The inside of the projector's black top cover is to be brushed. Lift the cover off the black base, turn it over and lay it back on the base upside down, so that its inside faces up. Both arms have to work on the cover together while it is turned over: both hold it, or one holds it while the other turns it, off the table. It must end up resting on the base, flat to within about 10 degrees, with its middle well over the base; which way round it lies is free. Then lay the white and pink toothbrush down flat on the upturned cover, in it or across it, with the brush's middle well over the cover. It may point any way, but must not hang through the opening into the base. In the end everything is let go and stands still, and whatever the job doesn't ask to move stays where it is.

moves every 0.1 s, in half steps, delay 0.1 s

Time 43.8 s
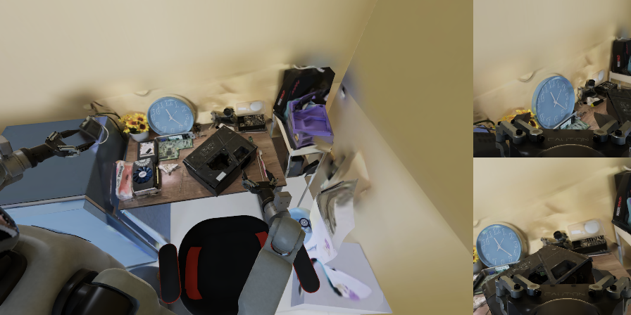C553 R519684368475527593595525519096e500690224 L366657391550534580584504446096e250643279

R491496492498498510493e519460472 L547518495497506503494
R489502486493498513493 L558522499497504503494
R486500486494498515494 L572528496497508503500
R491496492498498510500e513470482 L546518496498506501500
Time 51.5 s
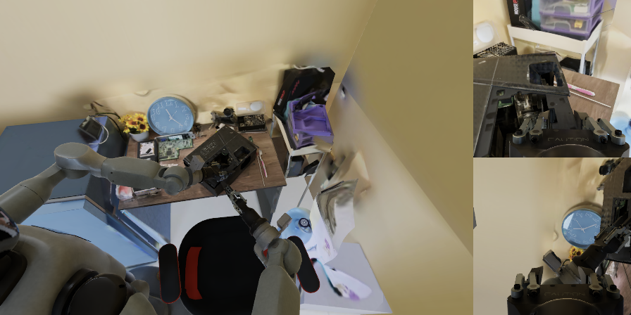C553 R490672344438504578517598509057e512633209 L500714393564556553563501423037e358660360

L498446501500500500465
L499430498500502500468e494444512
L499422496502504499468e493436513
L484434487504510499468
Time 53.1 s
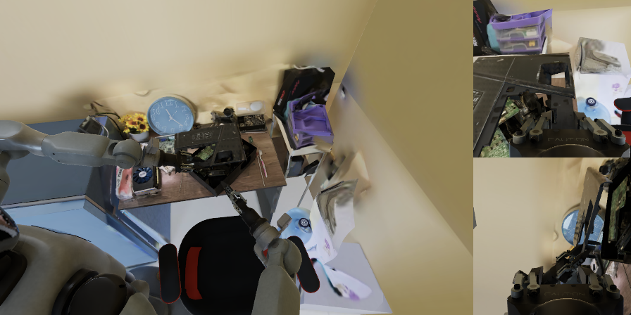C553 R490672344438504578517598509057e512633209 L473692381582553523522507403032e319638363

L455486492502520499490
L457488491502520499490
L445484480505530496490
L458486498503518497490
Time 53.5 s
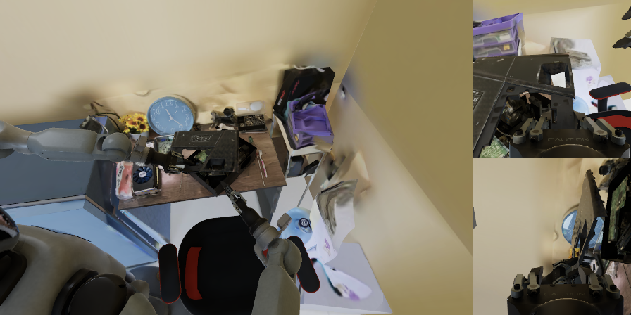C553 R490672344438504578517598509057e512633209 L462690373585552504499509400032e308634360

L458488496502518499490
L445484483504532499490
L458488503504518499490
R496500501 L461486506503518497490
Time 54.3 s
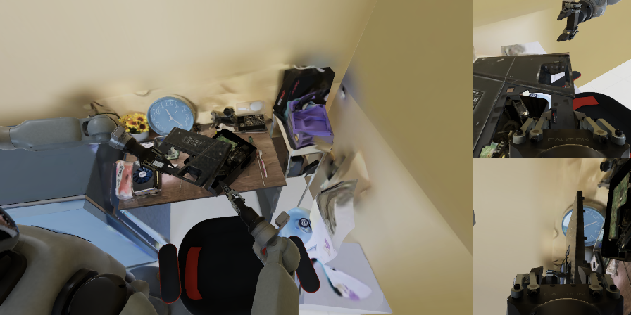C553 R487673345436504577517598509057e513633210 L440687367581552472460514410032e297630355

R478504505498494501500 L469488507503514497490
R471504505500492500500 L466484496503522497490
R468504508500492500500 L466486502503520497490
R481502505 L481488505503510497490
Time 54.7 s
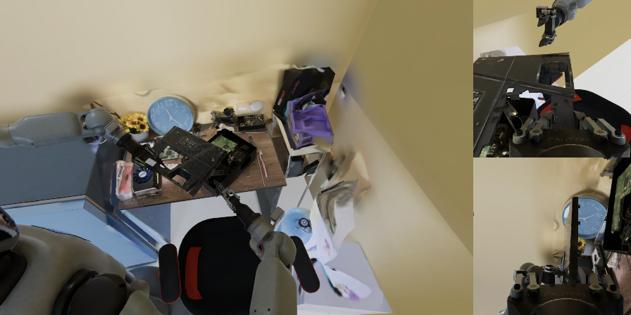C553 R482674346432504573516598509057e514633213 L432686366577552462447516417032e297629355

R484502503500496500500 L487488503502510499490
R483502504 L483486498502512499490
R483502504500496500500 L487486503503510497490
R486502501 L488488502502510496490
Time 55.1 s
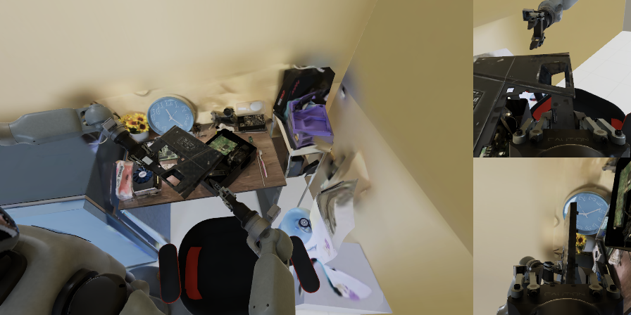C553 R479674347430505572516598510057e515633215 L427685366573552456441517421032e298629355

R487502503501496502500 L490488500500508497490
R491502502 L496490501
R493504503 L496488501500506497490
R493504503499498498500 L492486499500508497490
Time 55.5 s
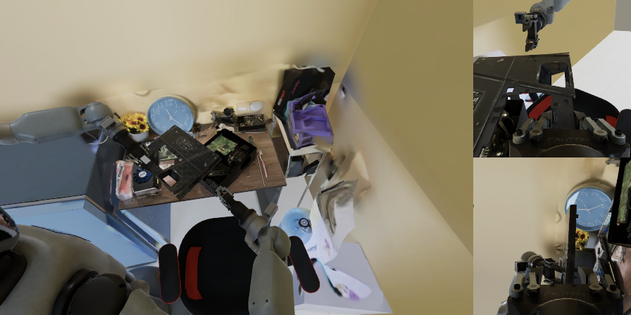C553 R477674347429503570515598511057e516634217 L425685366571552454437518424032e298629355

R490504500 L497486500500506497490
R494500499 L502488499
L504490499
L504490499
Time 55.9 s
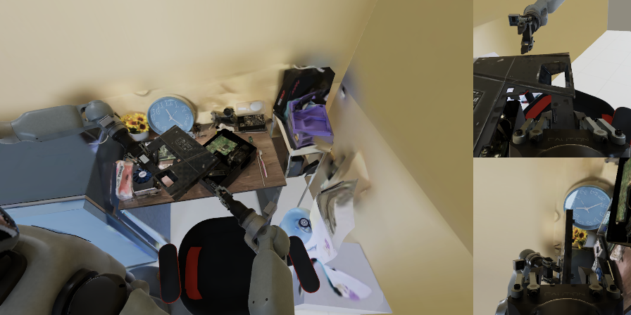C553 R476675348428504569516598510057e517634217 L423685366569553451434518427032e299629356

L504490499
L502492499
L500496500
hold
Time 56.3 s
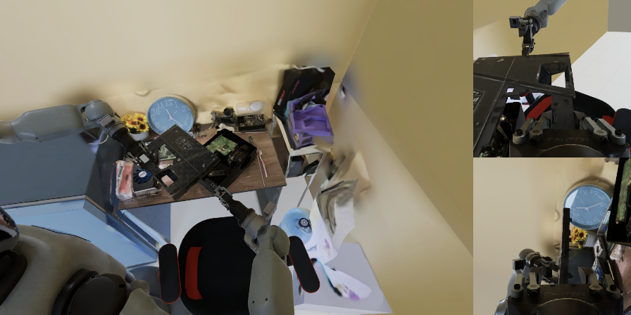C553 R476675347428504569516598510057e517634217 L424684366570552451434519427032e299629356

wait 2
R497502505
R492502509498500501500
R482504519498500504494
R473506527497500505494
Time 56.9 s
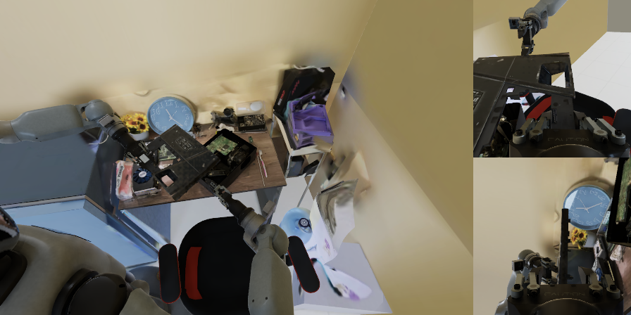C553 R475675349428504570515598510056e517634219 L424684366570552451434519427032e299629356

R465512530495498504492
R465512533495498504494
R467508532497500503492
R466508528498500501495
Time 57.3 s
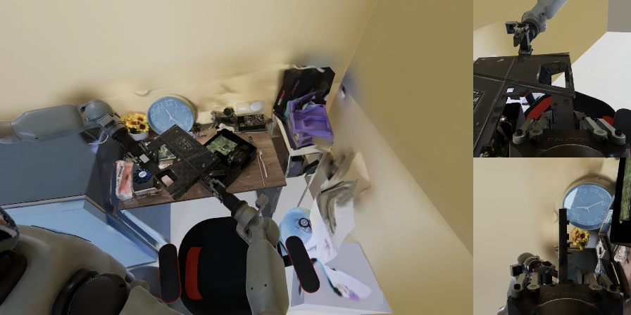C553 R469676356428504570513599508047e519635224 L424684366570552451434519427032e299628356

R471506521498498501494
R475504517 Le502488499
R484502513 Le502488499
R489502509
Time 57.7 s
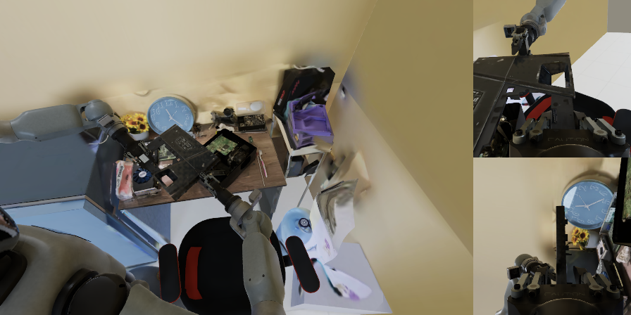C553 R464677360428504569512599507041e521636229 L423683366570552450434519427032e299628356

R495502504500500500460
R498502501500500500460
R498500501500500500473
R498500501500500500486
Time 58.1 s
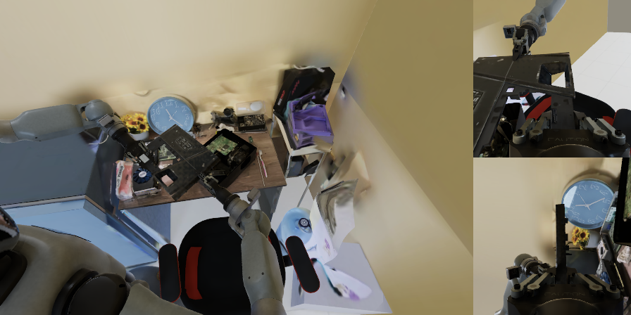C553 R463677361428504569513599507015e521636230 L424683366570552450434519427032e300627356

R500500500500500500486
R500500500500500500486
R501496502504500499490 L503498500504500499490
R503490500507500497490 L506496501509498495490
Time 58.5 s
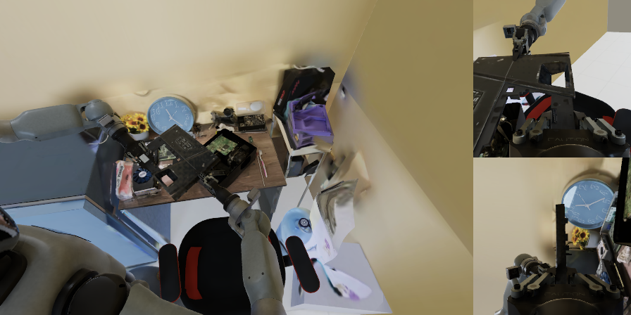C553 R463677361428504569513599507015e521636230 L424683366570552451434519427032e299627356

R506480501514498491490 L511490501515498490490
R510470500520496486490 L516486500519498485490
R513460500526496481490 L521480504526498481490
R514458501531496480490 L522478505529496479490
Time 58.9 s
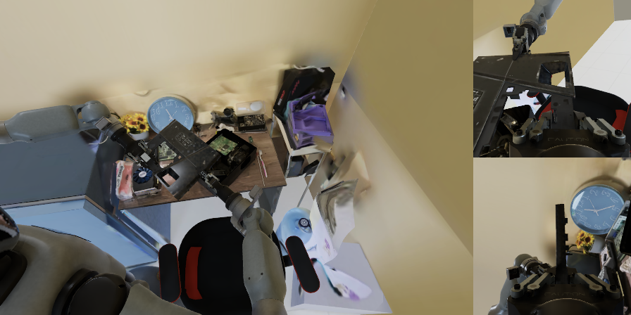C553 R464674361427502569519597517015e521636229 L426682366574552457437530429032e297626354

R513456500531496480490 L522474505531496478490
R511458501531498480490 L521476506531498478490
R510458500531498480490 L522474508531498478490
R512458498529498479490 L523474510531498478490
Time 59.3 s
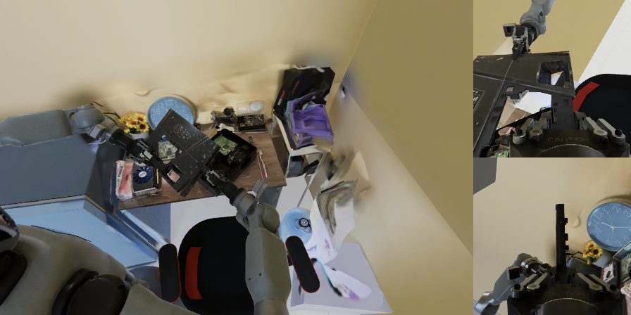C553 R467664362426498567534585541015e521636229 L431679369583548472446558439032e291627351

R510458497529498479490 L522472511531500478490
R509460498531498480490 L522472511529500479490
R507462497532500479490 L519474511529500479490
R506462498531500478490 L519474511530500476490
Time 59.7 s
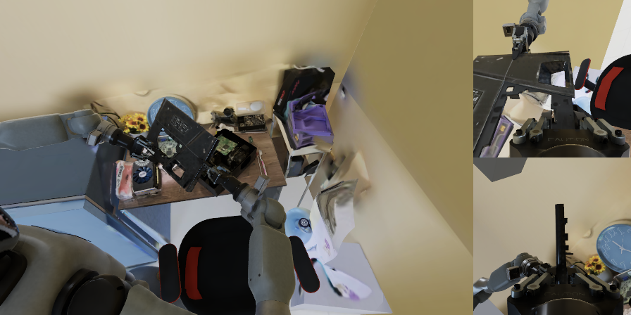C553 R469656361424494565545567559015e521636228 L435674372590539483457578454032e288628349

R505462496529500479490 L519472511530502476490
R505464496529500479490 L520470512529502479490
R503464495529500479490 L519470511529502479490
R501466494531500478490 L517470512530502476490e496532498
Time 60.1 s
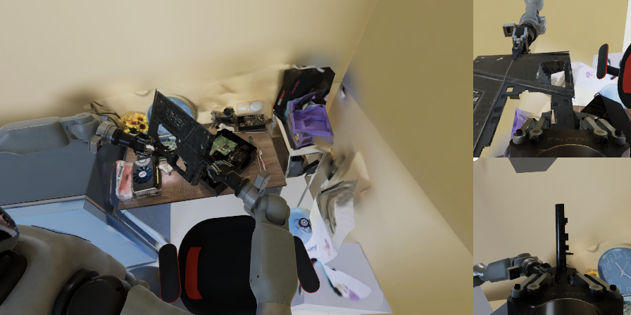C553 R470649361423492564555544571015e520636227 L439669376596527490471592474032e287632349

R501468494531500478490 L516470510530502476490e497534500
R501466494529502479490 L514468511529502479490
R499466493529502479490e498512494 L514466511529502479490
R499468493531502478490e498514494 L516466513530502476490
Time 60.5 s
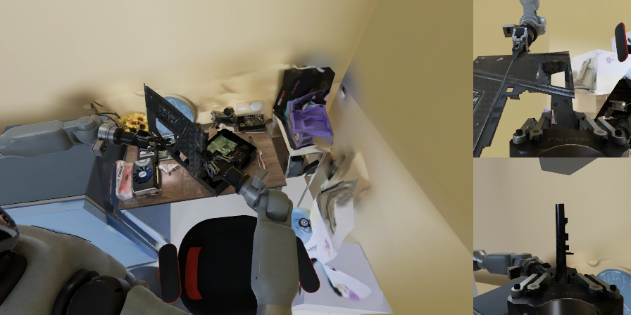C553 R470642360422491562560517578015e520637227 L442664380599513495487599496032e287638349

R498470494532502479490 L514468514530502476490
R496470495531502480490 L513466513529502479490
R495470494529502479490 L512464511529502479490
R494470492530502476490 L512462511530502476490
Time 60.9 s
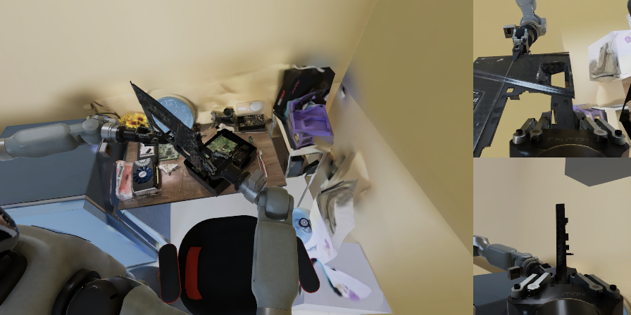C553 R469637358421489560561489579015e520639225 L445657383600497495504598518032e289642350

R491474492528502477490 L510464510528502477490e523496515
R491474492529504479490 L509462511528502477490e524488517
R488474492531502478490 L506460511531504478490
R488476492529502479490 L505462509530502476490
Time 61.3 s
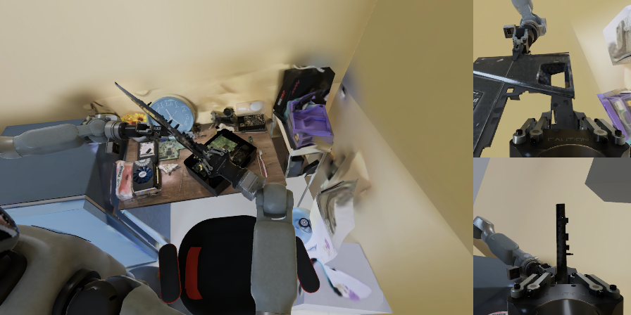C553 R467631357420490559558462572015e519639224 L446650386598482491520590539032e293643353

R488478492528502477490 L503460507528502477490
R487478490528502477490 L502458506528502477490
R484478490531502478490 L499456506530502476490e528492516
R482480491530502476490 L498458504530502476490e531490516
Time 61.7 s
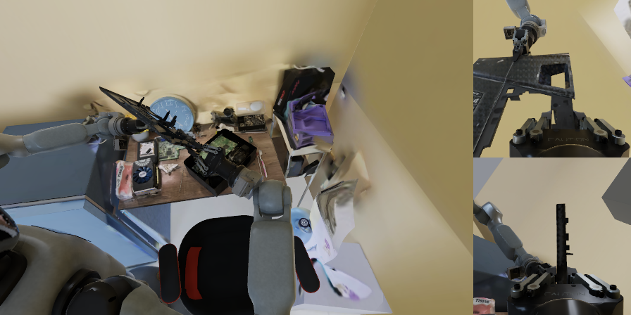C553 R465627355419491558551441563015e519640223 L447643388594470485533577555032e297645355

R481480489528502477490 L497458503530502476490
R481482489528500477490 L493458501530502476490
R480484488528500477490 L490458498528500475490
R478484489530502476490 L489458499528500475490
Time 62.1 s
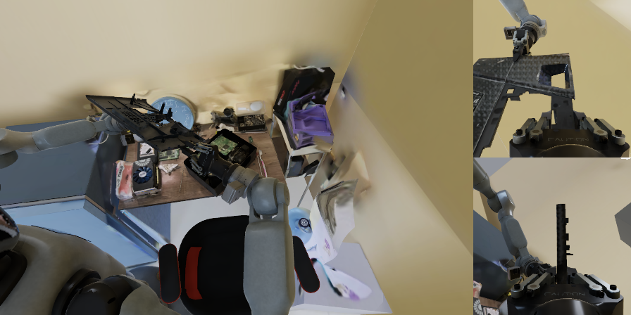C553 R461623353418493556537419545015e519641222 L445633389587457475546553571032e304645358

R480486491526502479490 L489462496525502477490e527490511
R482486491522500482490 L489466496522500482490e523486510
R487490493517500486490 L491472495519500485490
R492496496509500492490e501514504 L496486495511500491490
